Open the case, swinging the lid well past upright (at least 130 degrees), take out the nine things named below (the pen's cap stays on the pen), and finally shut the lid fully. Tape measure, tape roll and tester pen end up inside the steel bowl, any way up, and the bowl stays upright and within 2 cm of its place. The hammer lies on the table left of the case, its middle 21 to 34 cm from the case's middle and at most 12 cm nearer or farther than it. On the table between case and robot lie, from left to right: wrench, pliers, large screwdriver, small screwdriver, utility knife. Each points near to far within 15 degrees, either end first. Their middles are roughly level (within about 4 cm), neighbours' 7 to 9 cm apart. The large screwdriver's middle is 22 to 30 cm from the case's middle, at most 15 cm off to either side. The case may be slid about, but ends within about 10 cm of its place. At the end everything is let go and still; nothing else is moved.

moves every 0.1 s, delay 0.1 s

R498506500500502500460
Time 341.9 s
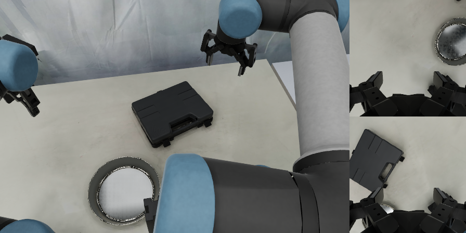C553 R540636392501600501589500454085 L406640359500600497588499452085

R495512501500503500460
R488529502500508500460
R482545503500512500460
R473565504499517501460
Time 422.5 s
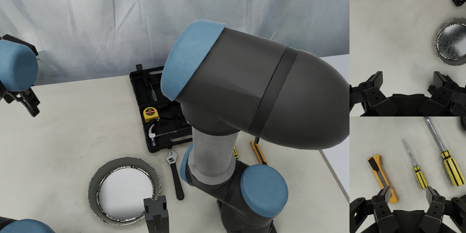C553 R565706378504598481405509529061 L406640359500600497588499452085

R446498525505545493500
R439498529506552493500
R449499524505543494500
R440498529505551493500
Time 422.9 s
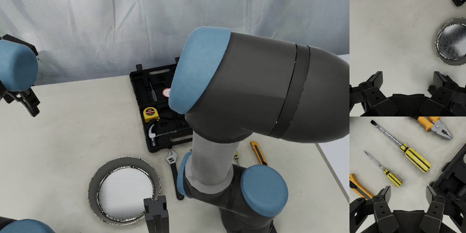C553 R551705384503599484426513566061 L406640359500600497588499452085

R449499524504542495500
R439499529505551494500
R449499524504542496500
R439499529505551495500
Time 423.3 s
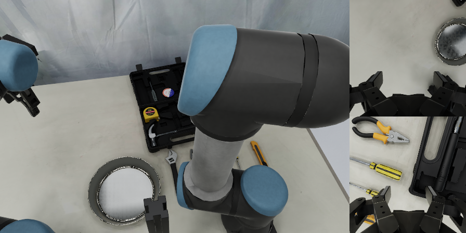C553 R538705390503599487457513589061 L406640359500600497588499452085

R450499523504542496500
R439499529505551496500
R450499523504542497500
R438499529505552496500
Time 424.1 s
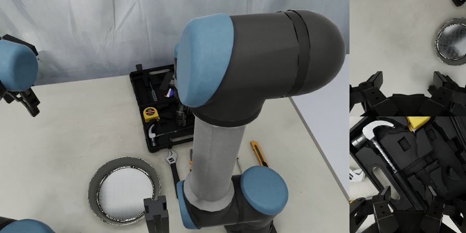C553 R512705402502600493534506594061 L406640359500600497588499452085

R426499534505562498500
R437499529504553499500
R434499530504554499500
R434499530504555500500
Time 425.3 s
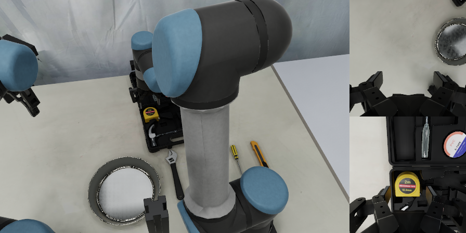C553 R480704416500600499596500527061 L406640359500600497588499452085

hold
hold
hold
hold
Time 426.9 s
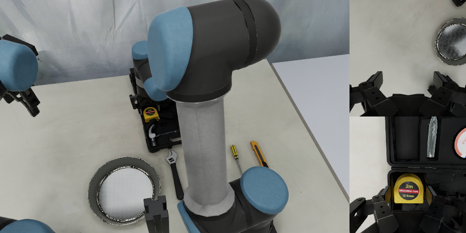C553 R480712415500600500596500529061 L406640359500600497588499452085

R501502499
R501502499
R501501499
hold
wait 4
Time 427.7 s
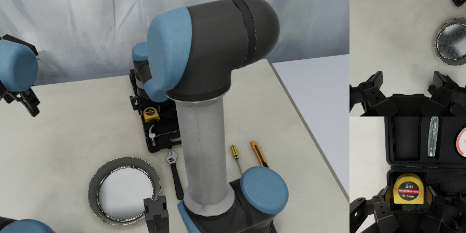C553 R480713415500600500595500530061 L406640359500600497588499452085

R500500500500500500460
R500500500500500500460
R500500500500500500460
hold
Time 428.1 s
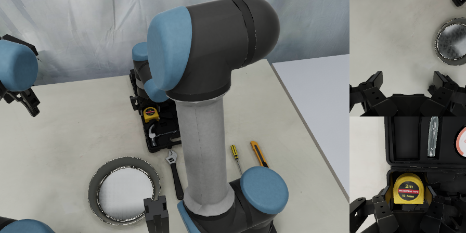C553 R480713415500600500596500530056 L406640359500600497588499452085

R501497500500500500460
R501497500500500500460
R501497500500500500460
R500498500
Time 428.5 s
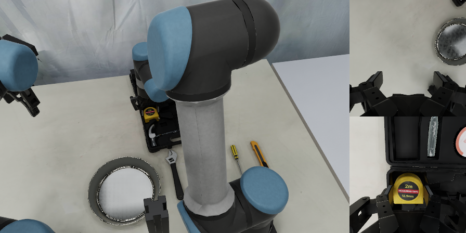C553 R480713415500600499596500530052 L406640359500600497588499452085

R500498500
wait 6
R500495500
R500490500
R500478500
R500466500
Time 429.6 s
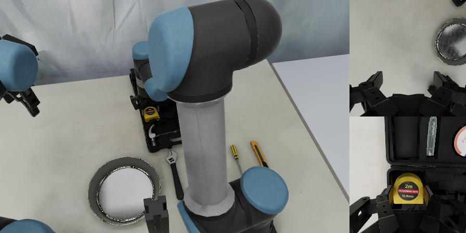C553 R480712414500600499596500530052 L406640359500600497588499452085

R497459492
R494455483
R485462460
R478471440
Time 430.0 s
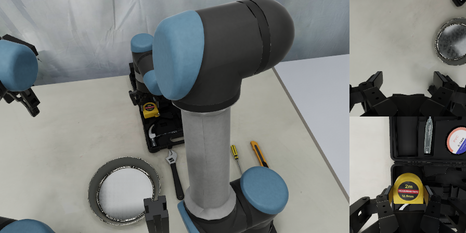C553 R480703413500600499596500530052 L406640359500600497588499452085

R472482420
R468491407
R466497399
R465500395
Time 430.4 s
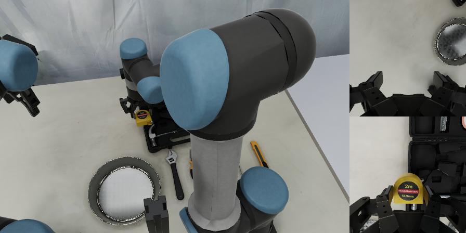C553 R474697396500600500596500530052 L406640359500600497588499452085

R464502393
R464503393
R465506394
R465509395
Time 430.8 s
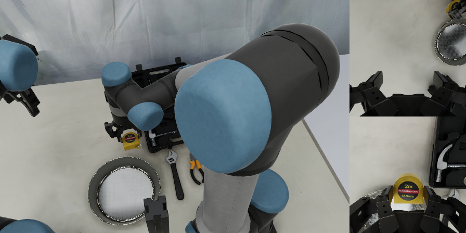C553 R466698370500600499596500530052 L406640359500600497588499452085

R470520410
R475529424
R483535448
R490539467
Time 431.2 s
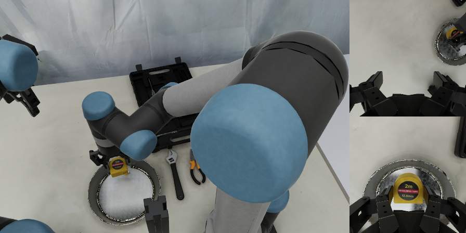C553 R458701348500600500595500530051 L406640359500600497588499452085

R495535482
R498531490
R499522495
R500515497
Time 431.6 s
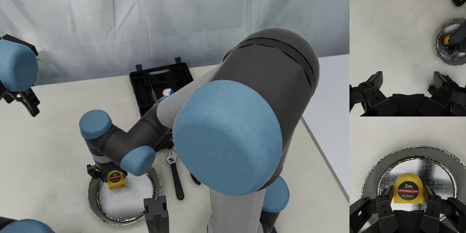C553 R456709343500600500595500530051 L406640359500600497588499452085

R500509498
R500506498
R500504498
R500503498
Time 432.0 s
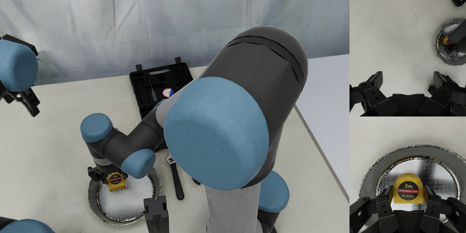C553 R456712342500600500596500530051 L406640359500600497588499452085

R500502498
R500502499
hold
hold
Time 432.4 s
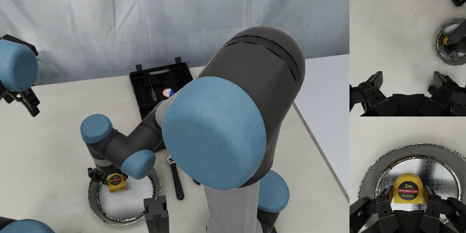C553 R456712342500600500596500530051 L406640359500600497588499452085

hold
hold
hold
R500499500500500500514
R500499500500500500511
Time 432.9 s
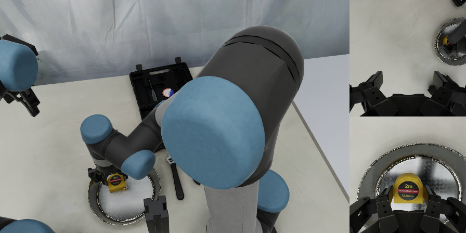C553 R456712342500600500596500530051 L406640359500600497588499452085

R500499500500500500511
R500499500500500500511
R500499500500500500506
hold
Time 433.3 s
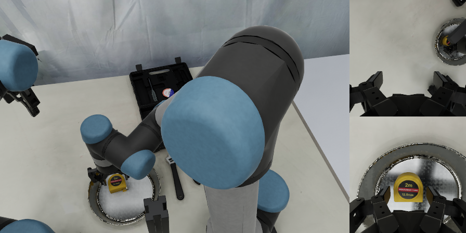C553 R456712342500600499596500530062 L406640359500600497588499452085

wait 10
R500492500
R500485500
R504475510
R508469520
R519472545500501500493
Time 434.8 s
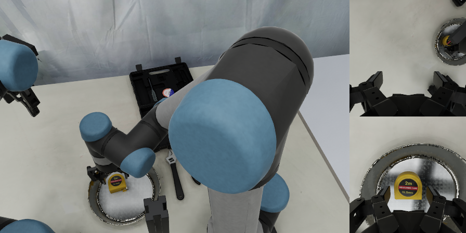C553 R457709342500600500595500530062 L406640359500600497588499452085

R528477566500501500493
R537485586500501500493
R543492599
R546496606
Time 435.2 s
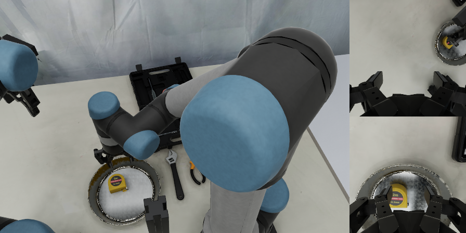C553 R462703356500600500596500529055 L406640359500600497588499452085

R548499610
R550501612
R550502612
R551503612500501500500
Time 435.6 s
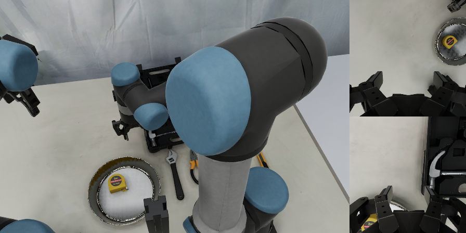C553 R472702382500600500596500529055 L406640359500600497588499452085

R551503612
R551504612
R551504612
R549504606
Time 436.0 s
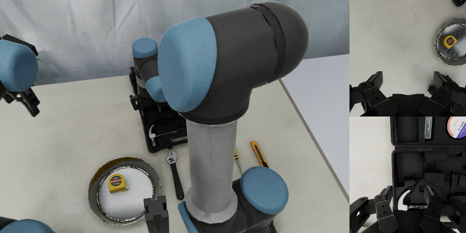C553 R483702410500600500596500528055 L406640359500600497588499452085

R546504601
R538504581
R530504563
R521504541
